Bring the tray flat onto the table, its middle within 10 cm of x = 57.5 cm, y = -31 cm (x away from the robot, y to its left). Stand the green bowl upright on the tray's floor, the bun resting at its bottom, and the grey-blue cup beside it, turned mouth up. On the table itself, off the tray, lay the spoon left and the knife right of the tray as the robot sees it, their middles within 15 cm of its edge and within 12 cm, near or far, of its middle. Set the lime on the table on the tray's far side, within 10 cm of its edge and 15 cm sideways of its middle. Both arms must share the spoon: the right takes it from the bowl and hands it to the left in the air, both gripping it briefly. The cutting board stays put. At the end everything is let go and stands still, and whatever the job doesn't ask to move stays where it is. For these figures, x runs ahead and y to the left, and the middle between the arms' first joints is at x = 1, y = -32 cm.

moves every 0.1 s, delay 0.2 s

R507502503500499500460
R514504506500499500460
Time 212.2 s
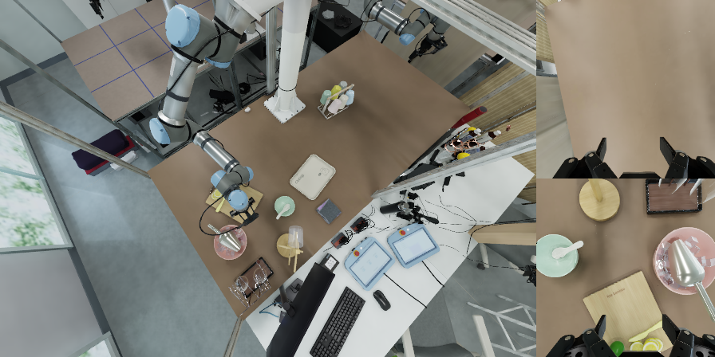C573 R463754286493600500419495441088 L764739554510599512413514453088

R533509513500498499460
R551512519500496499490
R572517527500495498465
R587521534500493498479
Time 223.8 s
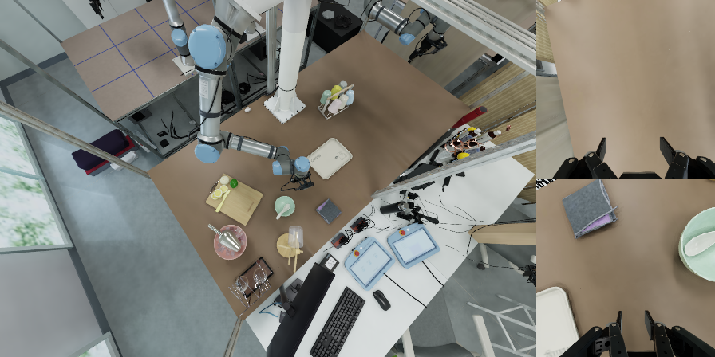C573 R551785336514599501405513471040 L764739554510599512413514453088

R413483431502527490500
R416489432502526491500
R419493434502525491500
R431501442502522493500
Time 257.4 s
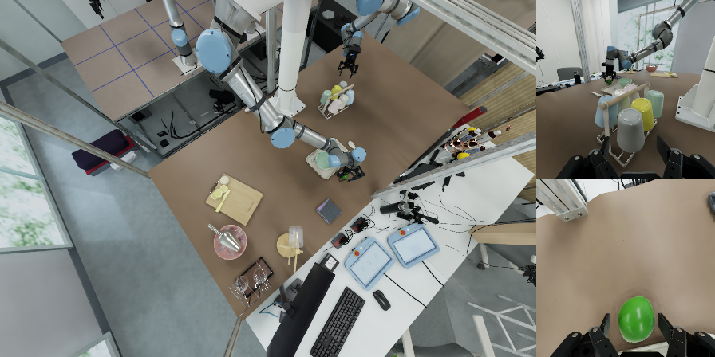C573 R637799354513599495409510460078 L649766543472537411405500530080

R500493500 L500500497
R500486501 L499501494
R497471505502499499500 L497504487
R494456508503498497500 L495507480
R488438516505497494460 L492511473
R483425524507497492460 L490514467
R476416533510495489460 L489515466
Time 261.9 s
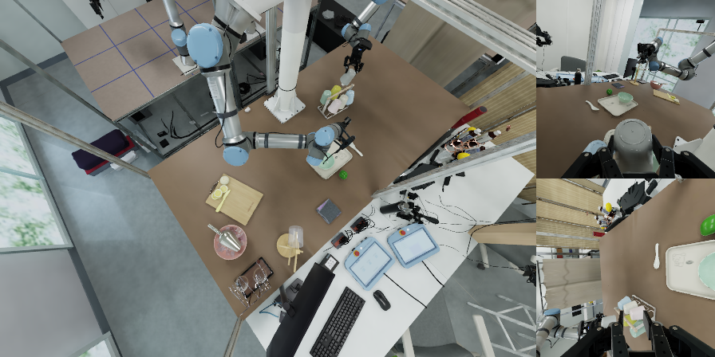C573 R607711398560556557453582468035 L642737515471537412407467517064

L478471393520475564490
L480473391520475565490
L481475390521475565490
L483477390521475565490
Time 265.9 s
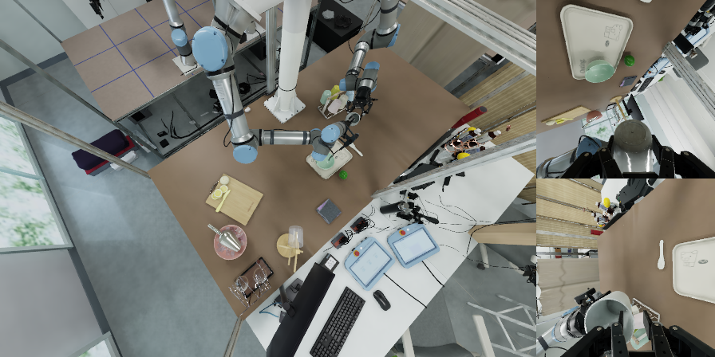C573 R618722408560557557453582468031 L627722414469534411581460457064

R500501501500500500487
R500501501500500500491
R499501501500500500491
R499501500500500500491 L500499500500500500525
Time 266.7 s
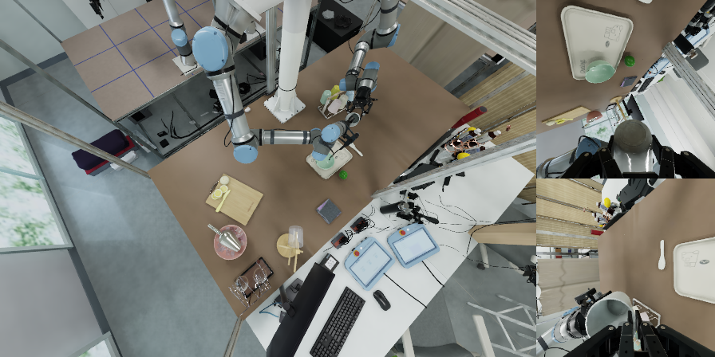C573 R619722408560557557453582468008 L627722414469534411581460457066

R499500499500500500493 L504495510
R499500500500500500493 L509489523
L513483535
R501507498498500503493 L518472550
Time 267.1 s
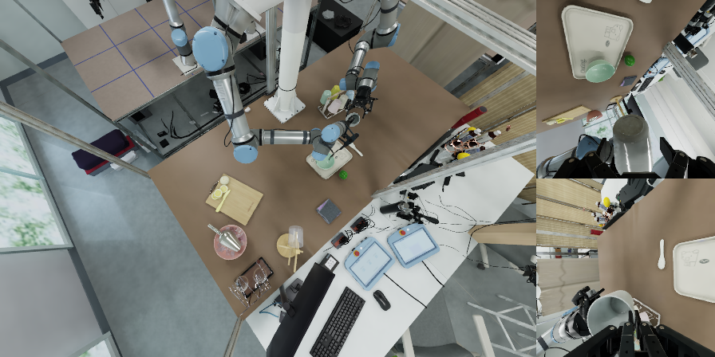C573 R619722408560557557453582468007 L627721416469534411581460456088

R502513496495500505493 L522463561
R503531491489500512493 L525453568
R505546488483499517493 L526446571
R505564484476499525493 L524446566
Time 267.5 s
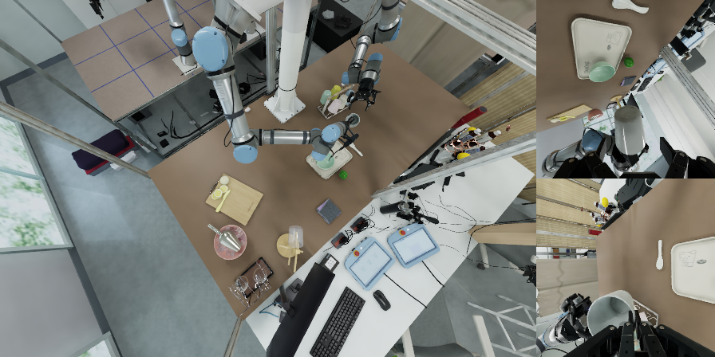C573 R619724408559559556451581467007 L631715426469534411581460457088

R506576480471499530493 L522448560
R506581479468499533493 L517458547
R504583479466499535493 L513467536
R502586480468499533493 L508479524
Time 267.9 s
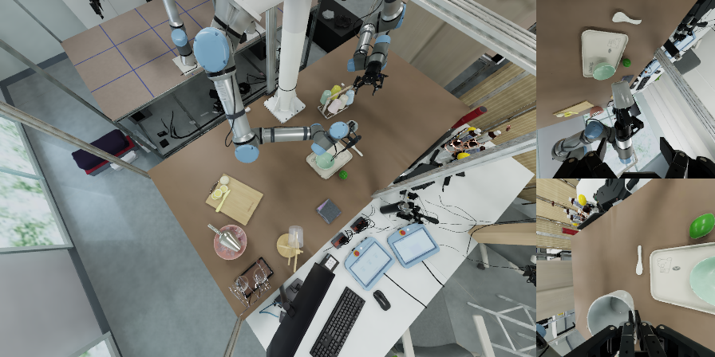C573 R621738403546577543438563454007 L637702442469534411581460457088

R502588481471499531494 L505488514
R501589483476499525494 L503494508
R501588486481499520494 L502498504
R501579490487499514494 L502499502
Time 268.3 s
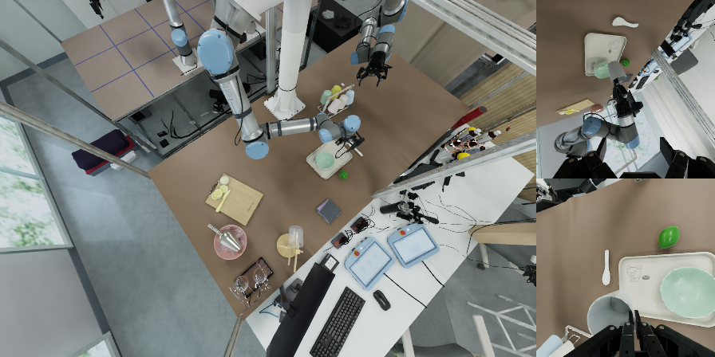C573 R622759398522595520425530441006 L639696449469534411581460457088

R501569494492499509494
R501554497495499505494
R502541500497499503494
R502528501
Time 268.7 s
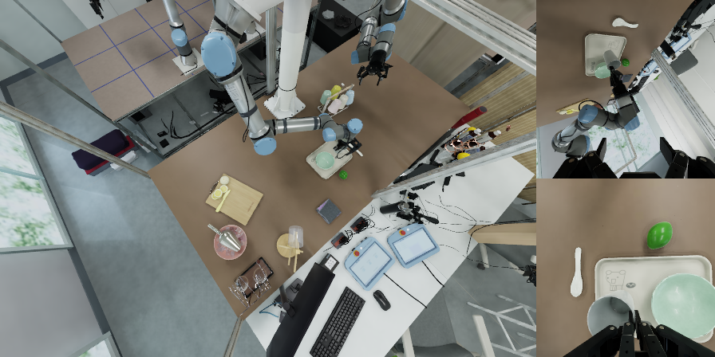C573 R622779395509599508422512438006 L639695450469534411581460457088

R502518501
R502510502500500500522
R502505502500500500522
R502503502500500500522
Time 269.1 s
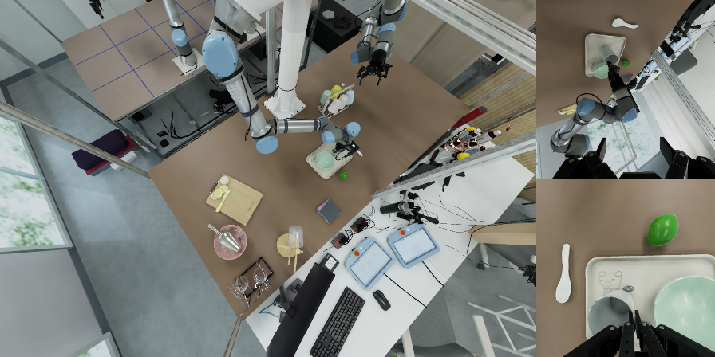C573 R622787395507600506422509438006 L640695450469534411581460457088

R500500500500500500522
R500500500500500500517
hold
hold
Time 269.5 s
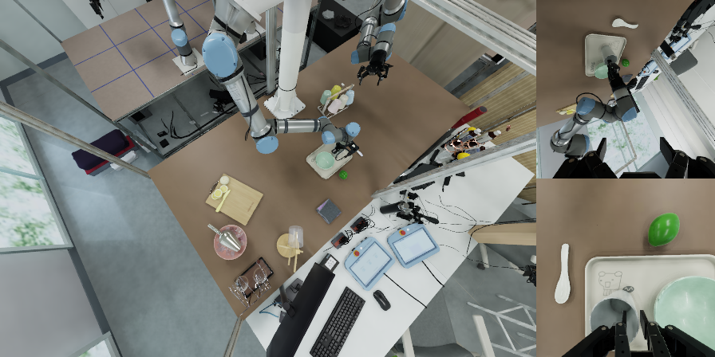C573 R622787395507600506422509438027 L640695450469534411581460457088

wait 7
R499493500
R498486499
R486475496
R476466492
R454463487500501500540
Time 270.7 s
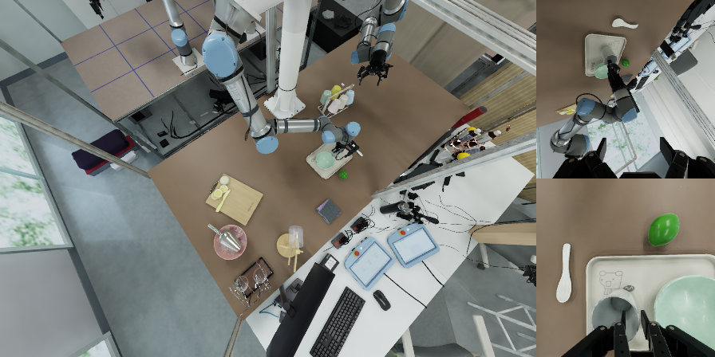C573 R622786395507600506422509438028 L640696450469534411581460457088

R436462483500501501540
R417469478499502501540
R404476475499502501540
R395484473499503501540
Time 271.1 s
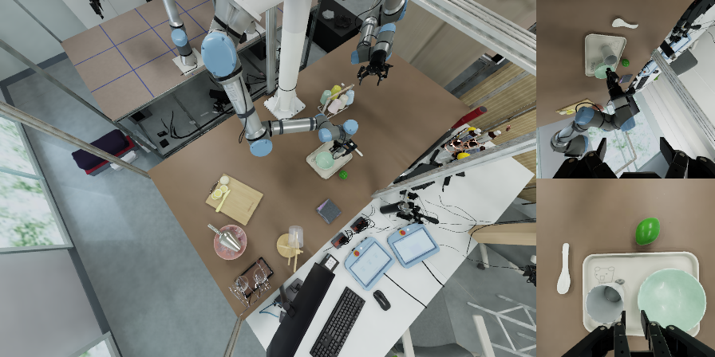C573 R613778392507600506422509438032 L640696450469534411581460457088

R390490471499503501539
R388494471499503501524
R387497471499504502521
R386499471499504502517
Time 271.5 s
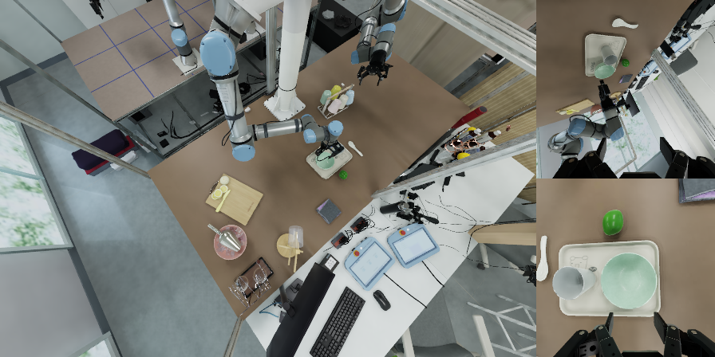C573 R588773386506600505421508440069 L640696450469534411581460457088

R386500471499504502507
R387501471499503501500
R387502471499503501500
R387502472
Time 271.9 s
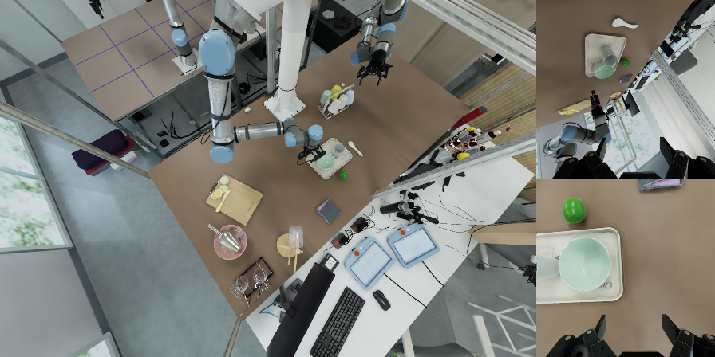C573 R561773379505600504419506442088 L640696450469534411581460457088

R387503472499503501500
R388503472
R388503472499503501500
R388503472
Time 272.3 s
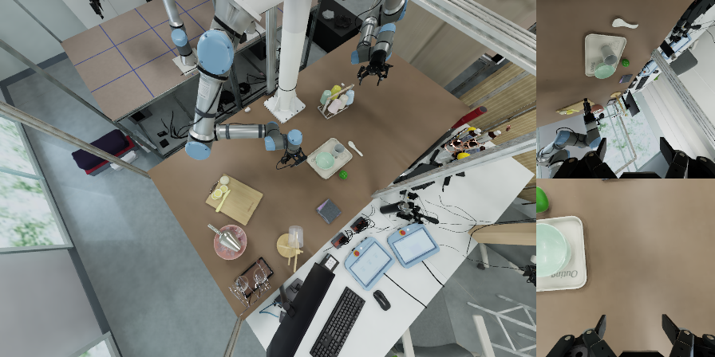C573 R533774371504600503417505444088 L640696450469534411581460457088

R387503471499503501500
R387503471499503501500
R387503472499503501500
R387503472499503501500
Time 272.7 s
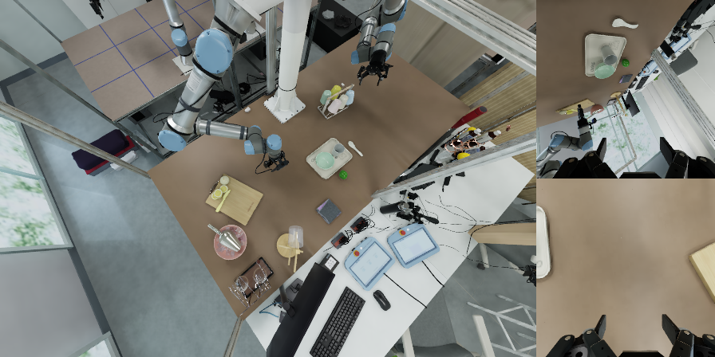C573 R506775364503600502416504446088 L640696450469534411581460457088

R387503472
R386504472499503501500
R385504471499503502500
R385504471499503502500
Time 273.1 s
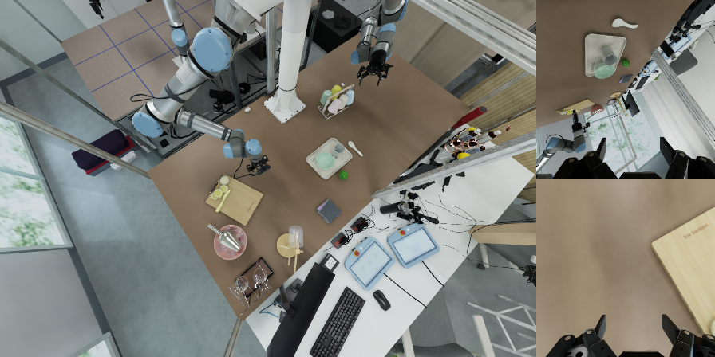C573 R479776357503600501415503448088 L640696450469534411581460457088

R385504471500503502500
R388508472
R391512473500503501500
R405518477
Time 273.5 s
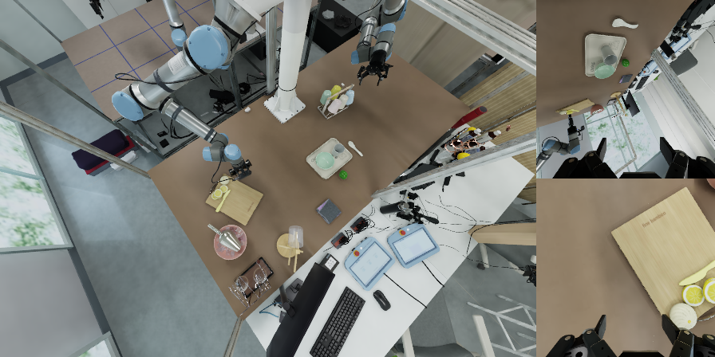C573 R452777350501600501414501450088 L640696450469534411581460457088

R418523481
R440524487
R459523491
R475517495
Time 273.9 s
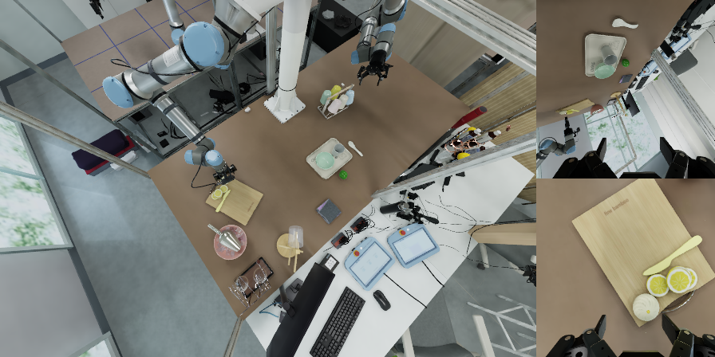C573 R429781344501600501413501451088 L640696450469534411581460457088

R486511497
R493507498
R497504499
R499502499
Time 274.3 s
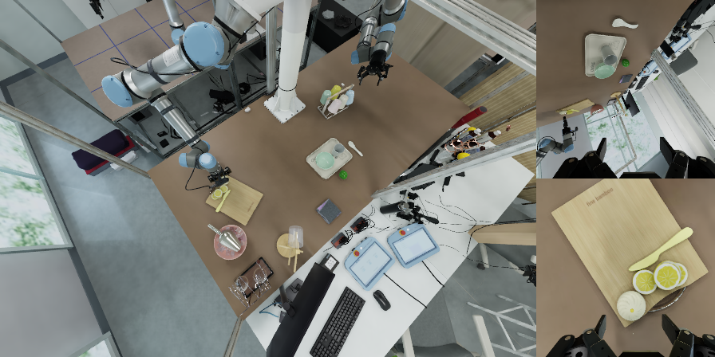C573 R421785342500600501412501452088 L640696450469534411581460457088

hold
hold
hold
R500503500
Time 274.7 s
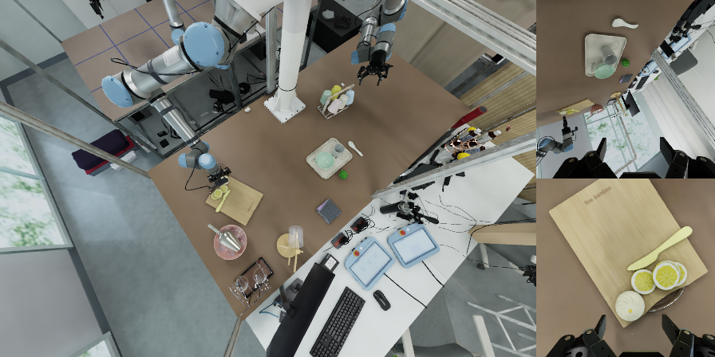C573 R421786342500600501412501452088 L640696450469534411581460457088

R501505501
R501511502
R501516502
R502522502
R502527502
R501529502
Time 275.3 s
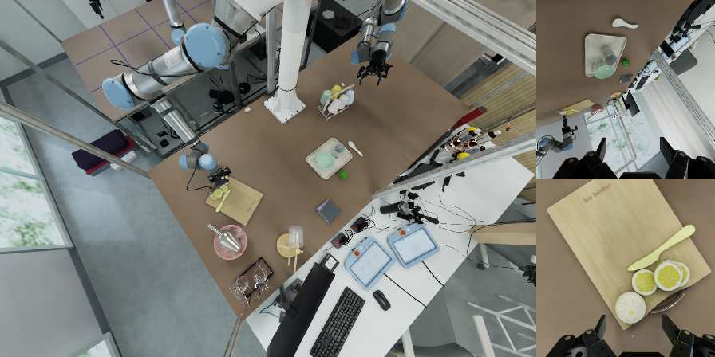C573 R421788342500600501412501452088 L640696450469534411581460457088

R501529502
R501526502
R500522501
R500516501
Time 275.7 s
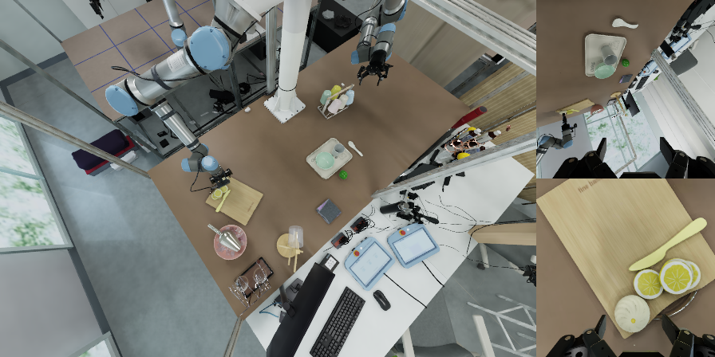C573 R421795343500600501412501452088 L640696450469534411581460457088

R500511500
R500507500499500500460
R500504500499500500460
R500502500499500500460
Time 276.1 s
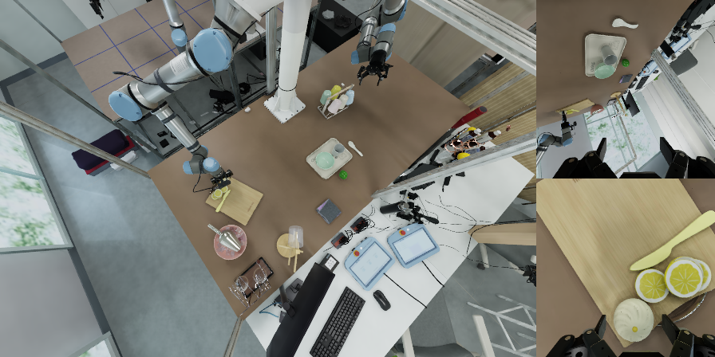C573 R421799343500600501412501452088 L640696450469534411581460457088

hold
R500500500500500500460
R500500500500500500460
R499495500500500500460
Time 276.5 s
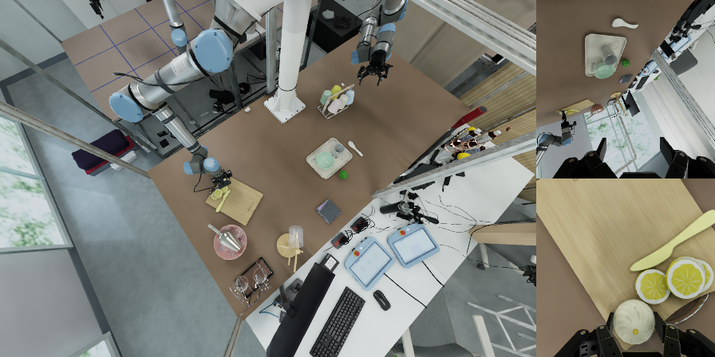C573 R421800343501600500412500452065 L640696450469534411581460457088

R499490500500500500460
R499482500500500500460
R499476501
R499474501
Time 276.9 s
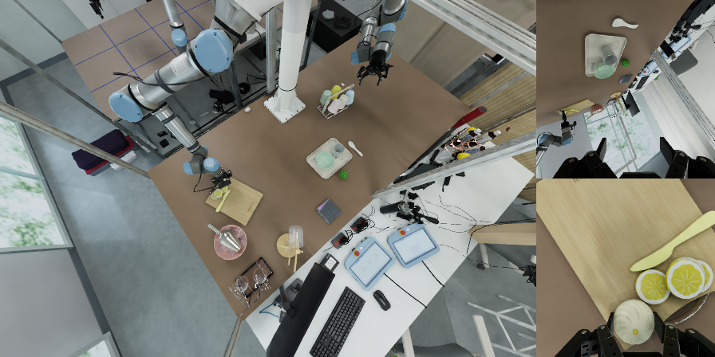C573 R422800343501600500412500452064 L640696450469534411581460457088

R499475501
R499481501
R499487501
R499493500
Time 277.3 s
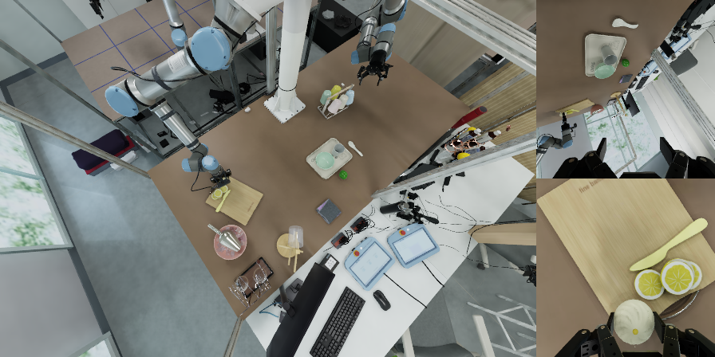C573 R422794343501600500412500452064 L640696450469534411581460457088

R499496500
R499498500
hold
hold
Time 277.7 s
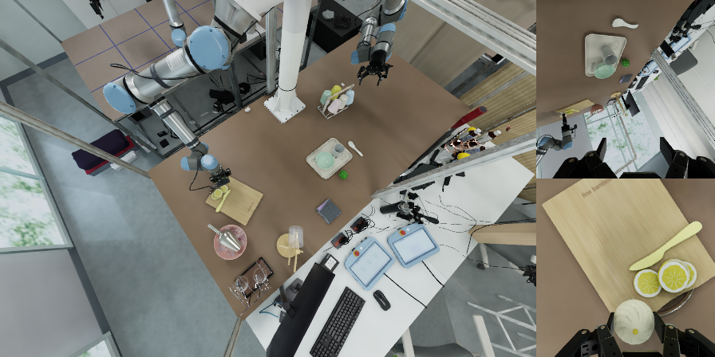C573 R421791343501600500412500452064 L640696450469534411581460457088

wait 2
R508501502
R516500503
R536498507
R556496510500499500490
R578493514500498500490
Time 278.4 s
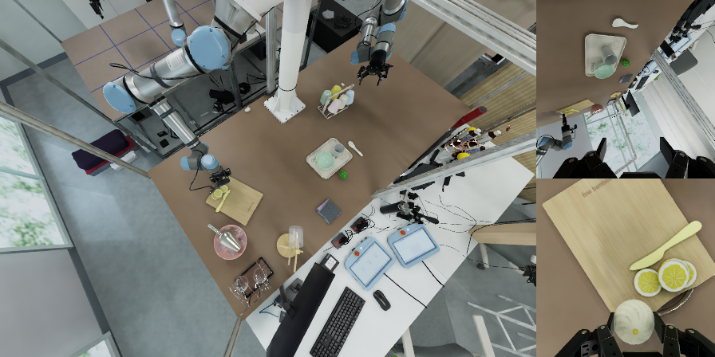C573 R422791343500600500412500452064 L640696450469534411581460457088

R595492518
R606490520500497500490
R613490522500497500490
R616489523500496500490
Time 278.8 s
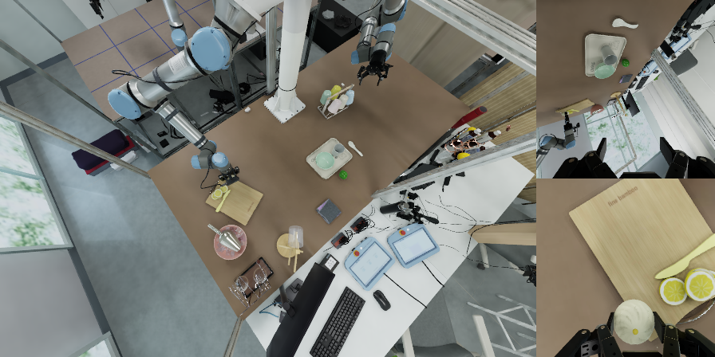C573 R439790346500600500413500451064 L640696450469534411581460457088

R618489524500496500490
R618488524500496500490
R619488524500497500490
R619488524500497500490
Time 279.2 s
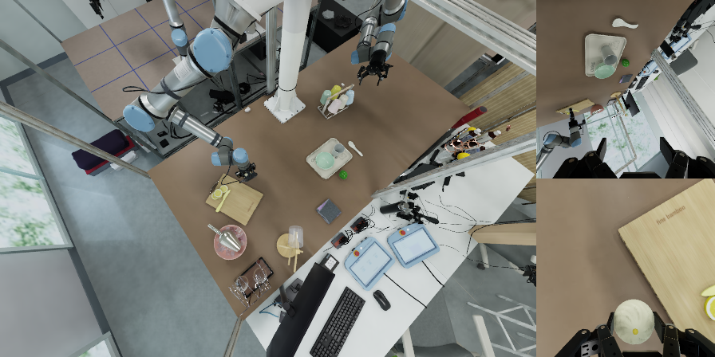C573 R466788351500600500414500449064 L640696450469534411581460457088

R619488524500497500490
R619488524500497500490
R619488524500496499490
R619487524500496499490
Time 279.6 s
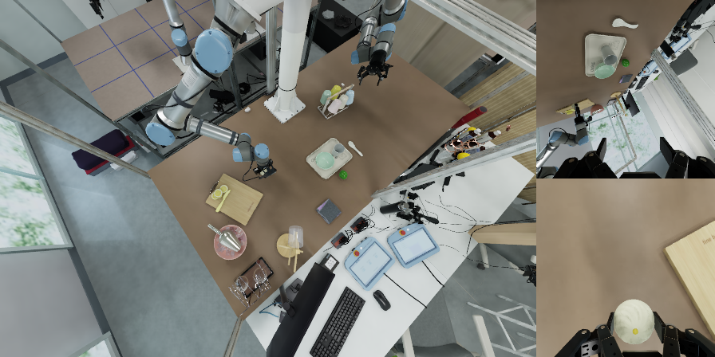C573 R494786357500600500416500447064 L640696450469534411581460457088

R618488524500496500490
R618489524500497500490
R618489524500497500490
R618490524500497500490
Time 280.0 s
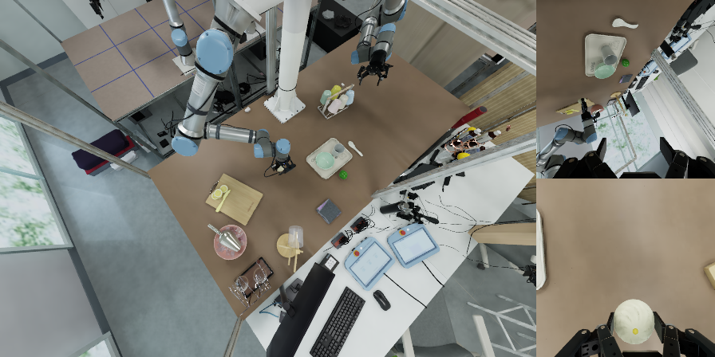C573 R523783363500600500417500444064 L640696450469534411581460457088

R618490524500496500490
R618491524500496500490
R618492524500496500490
R617497524500496500490
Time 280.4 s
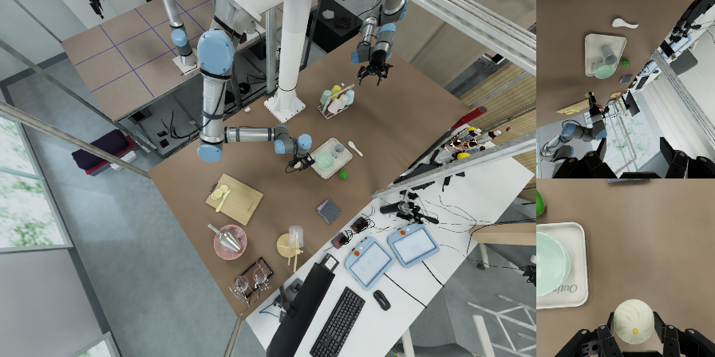C573 R551781368500600500419500442064 L640696450469534411581460457088

R616500524500496500490
R605511522500497500490
R594520519
R572531515
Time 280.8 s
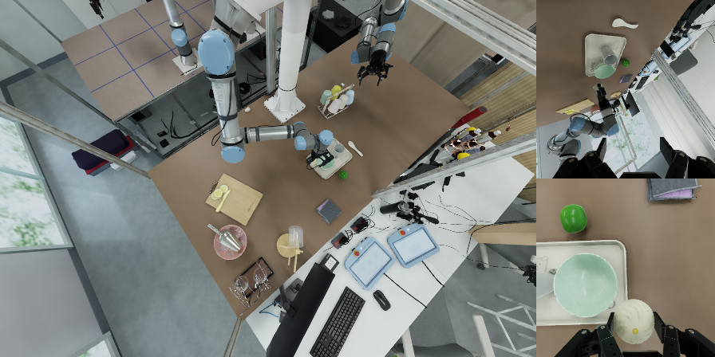C573 R579780373500600500421500439064 L640696450469534411581460457088

R553540511
R533541508
R519540505
R511533504
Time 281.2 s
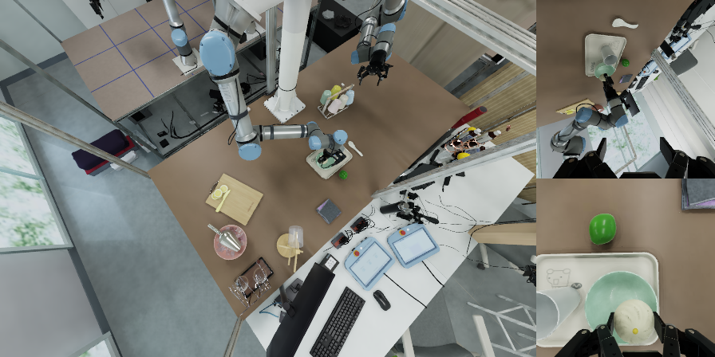C573 R598787377500600500421500438064 L640696450469534411581460457088

R506527502
R504520502
R503514502
R502509502500499500514
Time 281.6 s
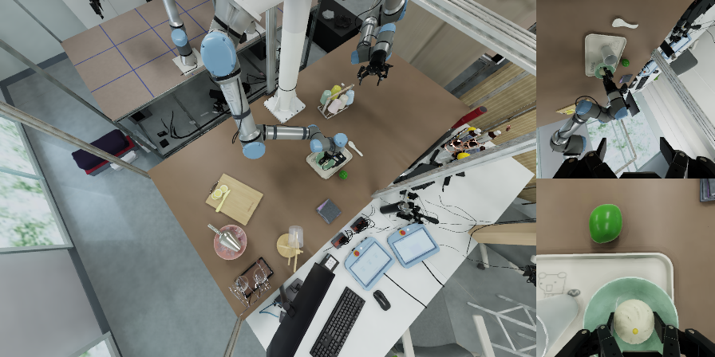C573 R601796378500600500421500438064 L640696450469534411581460457088

R502505501500499500509
R502502501500499500509
R502501501500499500509
R502500501500499500509
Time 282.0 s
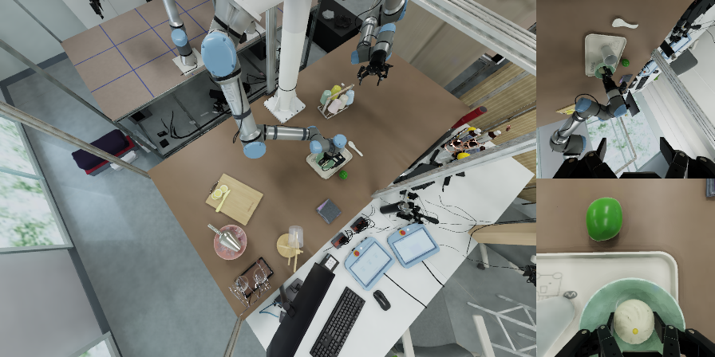C573 R601798378500600500421500438064 L640696450469534411581460457088

R501500501
R501500501
hold
hold
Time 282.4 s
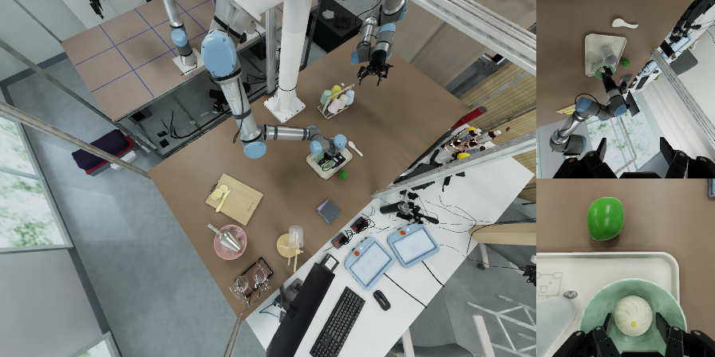C573 R601798378500600500422500437072 L640696450469534411581460457088

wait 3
R499493500
R498486499
R489473495500502500500
R479464490
R459459480500505500487
R442458473500507500487
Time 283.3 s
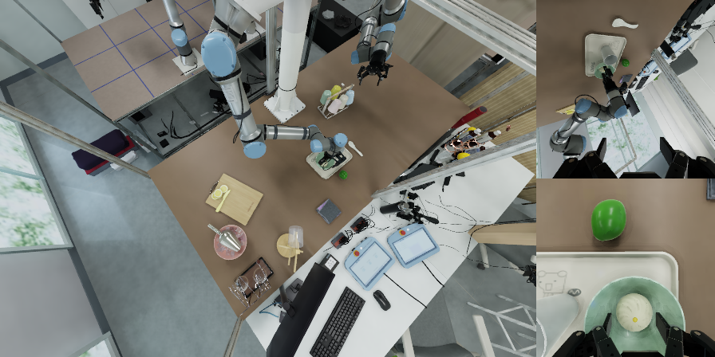C573 R601796378500600500422500437072 L640696450469534411581460457088

R424464465500511500487
R411471459500514500490
R402479455500517500493
R397485453500520500500
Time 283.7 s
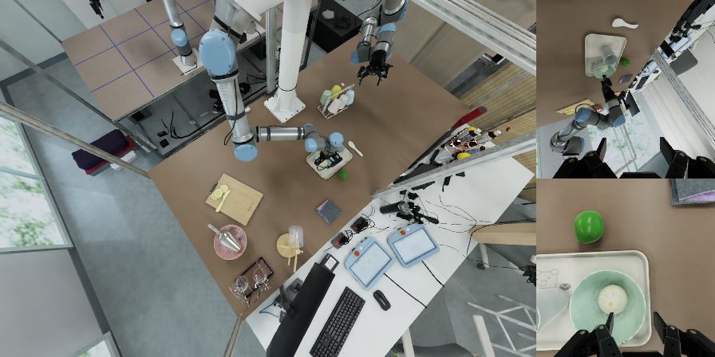C573 R589786373500600500419500442063 L640696450469534411581460457088

R395489452500521500500
R394492452500522500500
R394494452500521500500
R393496453500521500500
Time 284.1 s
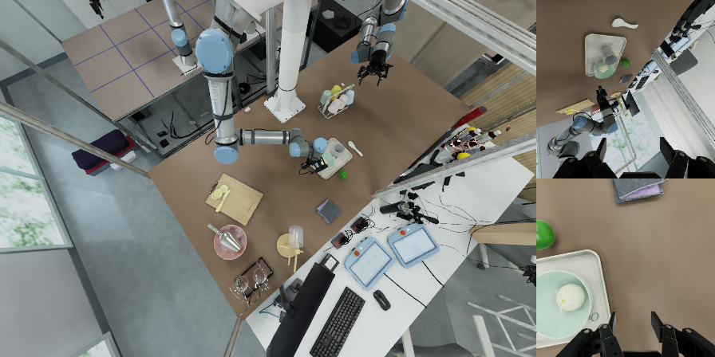C573 R565783362500600500411500455059 L639696450469534411581460457088

R393497453500520500500
R393498453500519500500
R393498453500519500500
R393498453500518500500
